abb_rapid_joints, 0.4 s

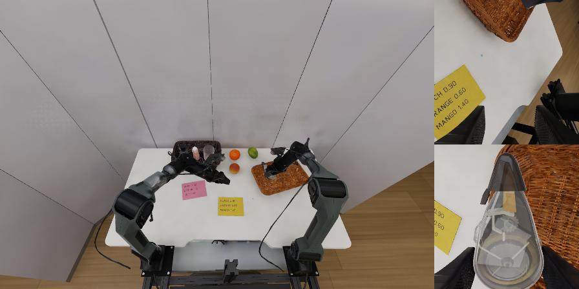R joints -4 107 -79 22 67 -36, 364 -249 144, -1 37 -93, 42 -84 -34, 55. L joints -25 99 -67 -58 57 33, 275 0 230, -5 -76 -65, -46 -56 69, 43. Camera -123 22 972, 64 1 -77, 1 -100 -1
T_ROB_R: MoveAbsJ [-4.2,107.5,-78.9,21.7,67.2,-35.8], vmax, fine, tool0;
T_ROB_R: g_MoveTo 55.1;
T_ROB_L: MoveAbsJ [-25.2,99.3,-67.2,-57.8,56.9,33.4], vmax, fine, tool0;
T_ROB_L: g_MoveTo 43.1;

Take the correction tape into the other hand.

T_ROB_R: MoveAbsJ [-3.4,104.7,-76.2,25.5,67.7,-26.3], vmax, fine, tool0;
T_ROB_R: g_MoveTo 14.8;
T_ROB_L: MoveAbsJ [-28.9,111.4,-72.8,-65.0,55.4,37.5], vmax, fine, tool0;
T_ROB_L: g_MoveTo 42.2;
